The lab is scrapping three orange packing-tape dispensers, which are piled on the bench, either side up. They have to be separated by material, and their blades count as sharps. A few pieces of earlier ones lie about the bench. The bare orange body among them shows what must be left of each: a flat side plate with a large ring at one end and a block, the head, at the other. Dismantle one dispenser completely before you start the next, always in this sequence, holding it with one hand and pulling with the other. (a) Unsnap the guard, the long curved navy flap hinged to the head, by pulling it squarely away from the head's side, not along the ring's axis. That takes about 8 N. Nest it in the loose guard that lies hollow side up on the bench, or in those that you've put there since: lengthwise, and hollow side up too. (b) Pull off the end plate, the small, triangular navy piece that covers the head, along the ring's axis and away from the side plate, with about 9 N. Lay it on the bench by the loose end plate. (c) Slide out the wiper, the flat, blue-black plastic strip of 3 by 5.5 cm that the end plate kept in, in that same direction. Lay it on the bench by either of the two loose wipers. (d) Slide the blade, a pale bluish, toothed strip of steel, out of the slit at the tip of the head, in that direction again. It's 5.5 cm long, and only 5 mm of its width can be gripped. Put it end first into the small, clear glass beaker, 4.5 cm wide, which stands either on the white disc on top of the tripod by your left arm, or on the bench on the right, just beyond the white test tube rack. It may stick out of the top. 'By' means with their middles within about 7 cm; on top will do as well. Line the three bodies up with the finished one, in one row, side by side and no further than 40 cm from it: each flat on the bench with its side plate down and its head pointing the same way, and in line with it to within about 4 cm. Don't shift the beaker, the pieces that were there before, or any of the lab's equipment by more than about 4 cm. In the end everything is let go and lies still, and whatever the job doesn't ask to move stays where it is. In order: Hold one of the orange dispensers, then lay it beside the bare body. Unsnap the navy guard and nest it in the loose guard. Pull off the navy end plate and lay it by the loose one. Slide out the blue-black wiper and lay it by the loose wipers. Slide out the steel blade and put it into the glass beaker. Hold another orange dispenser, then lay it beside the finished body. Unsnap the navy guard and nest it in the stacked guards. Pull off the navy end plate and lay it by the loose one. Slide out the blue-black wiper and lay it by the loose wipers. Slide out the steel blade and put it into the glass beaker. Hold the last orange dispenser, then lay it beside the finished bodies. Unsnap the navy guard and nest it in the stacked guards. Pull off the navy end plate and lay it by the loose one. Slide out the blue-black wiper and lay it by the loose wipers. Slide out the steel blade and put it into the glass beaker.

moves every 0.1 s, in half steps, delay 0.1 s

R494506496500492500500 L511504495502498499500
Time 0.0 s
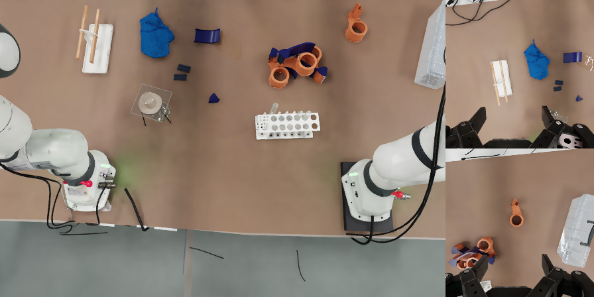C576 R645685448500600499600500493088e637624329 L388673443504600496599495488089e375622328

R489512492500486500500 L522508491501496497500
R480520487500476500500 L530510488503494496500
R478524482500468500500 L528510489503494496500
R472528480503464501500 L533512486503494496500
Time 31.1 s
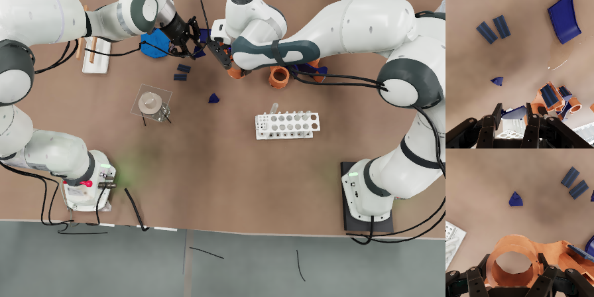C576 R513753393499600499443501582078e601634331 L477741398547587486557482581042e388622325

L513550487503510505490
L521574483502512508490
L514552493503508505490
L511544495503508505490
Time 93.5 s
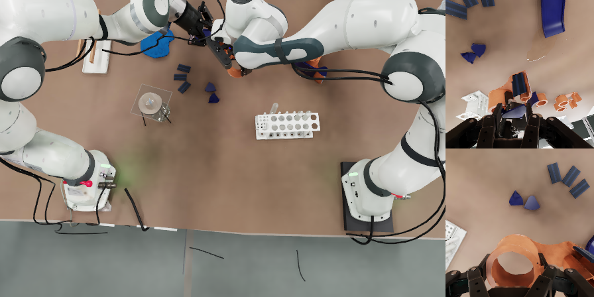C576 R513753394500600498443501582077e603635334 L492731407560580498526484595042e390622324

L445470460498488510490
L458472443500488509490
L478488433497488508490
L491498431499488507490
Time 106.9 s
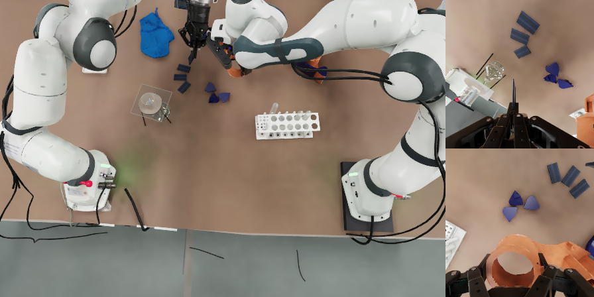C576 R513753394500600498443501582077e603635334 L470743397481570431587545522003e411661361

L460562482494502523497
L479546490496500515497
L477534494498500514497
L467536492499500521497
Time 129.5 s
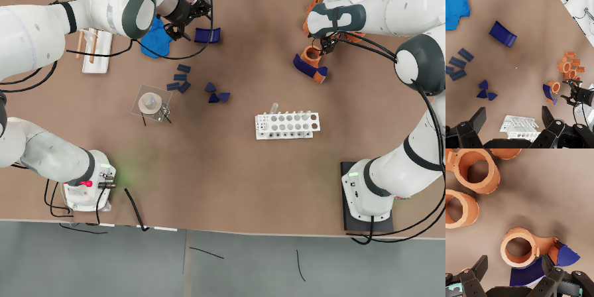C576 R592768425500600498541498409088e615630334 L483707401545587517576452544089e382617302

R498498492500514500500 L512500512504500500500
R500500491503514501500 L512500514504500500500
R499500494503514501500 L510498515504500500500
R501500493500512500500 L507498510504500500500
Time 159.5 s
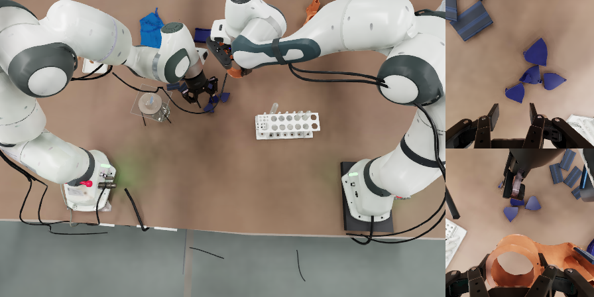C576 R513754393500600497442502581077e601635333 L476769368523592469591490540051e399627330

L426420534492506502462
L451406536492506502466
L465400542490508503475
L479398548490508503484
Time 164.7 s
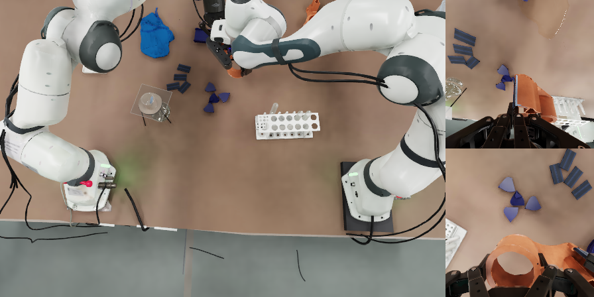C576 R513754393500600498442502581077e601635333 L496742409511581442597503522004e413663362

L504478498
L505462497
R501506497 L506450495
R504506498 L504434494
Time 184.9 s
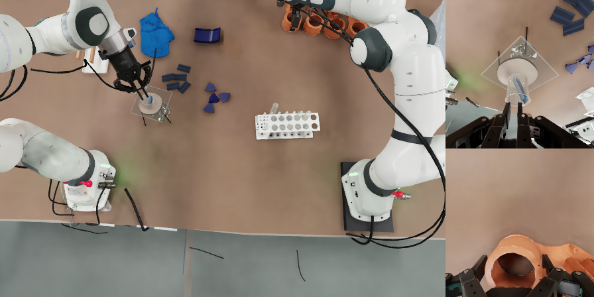C576 R574786467499600491503509600088e613675368 L432738356531581450585500552014e373616298

hold
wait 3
R500466500 L500476500
R500434500 L500450500
R502394495 L500420500
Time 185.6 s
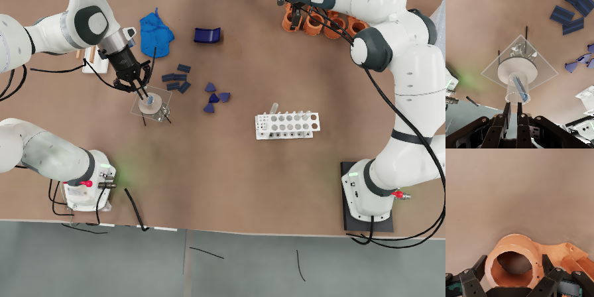C576 R574777468499600491503509600088e613671367 L433731356531581450585499552014e371617295

R501386493 L497412499
R500388496 L497410499
R500390496 L497410499
R500436496 L497446499
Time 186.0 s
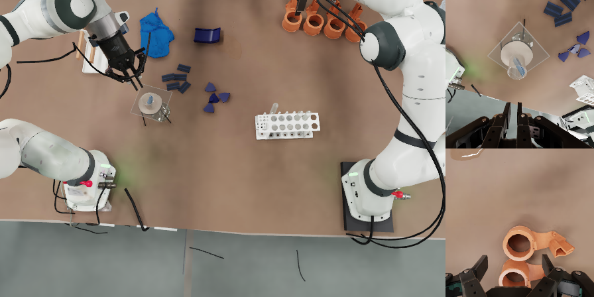C576 R574754467499600491503509600088e614663364 L432713356531581450585499552014e368617289

R500482496 L497484499
R500516500 L499512498
R499508503 L501506502
R500492500
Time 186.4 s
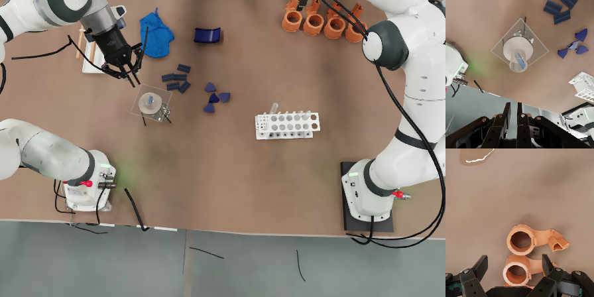C576 R574754467499600491503509600088e615661363 L432713356531581450585500552014e368617287

R501494497
hold
hold
hold
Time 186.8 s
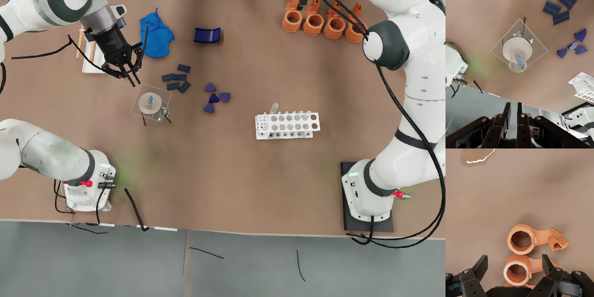C576 R574754467499600491503509599088e615661363 L432713356531581450585500552014e368617287

hold
hold
hold
hold
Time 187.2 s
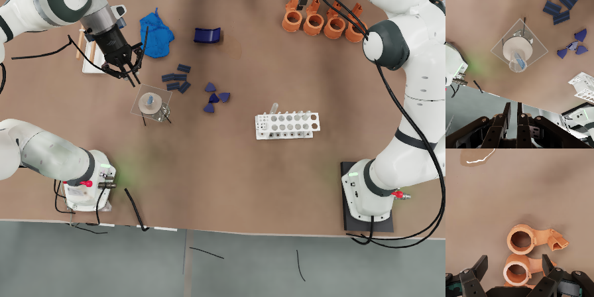C576 R574754467499600491503509600088e615661363 L432713356531581450585500552014e368617287

hold
hold
hold
hold
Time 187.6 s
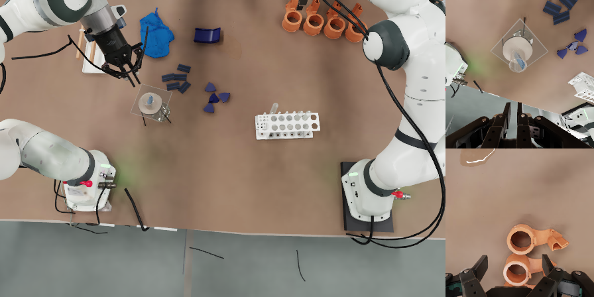C576 R574754467499600491503509600088e615661363 L432713356531581450585500552014e368617287

hold
hold
hold
hold
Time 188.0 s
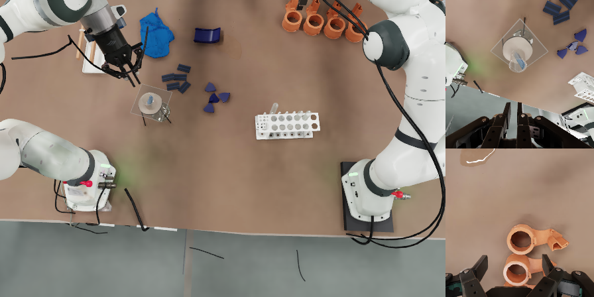C576 R574754467499600491503509600088e615661363 L432713356531581450585500552014e368617287

done
